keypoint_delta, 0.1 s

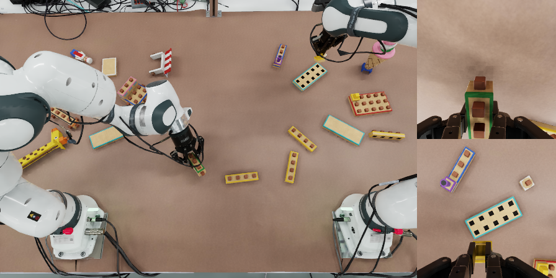R 422 839 671, 0 100 -1, 98 0 22, 17. L -67 994 277, 30 82 -49, 84 2 54, 32. Camera 1038, -1 94 35, 100 1 0

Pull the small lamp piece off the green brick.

R498497497516501505483501497 L500500500473500482527501517
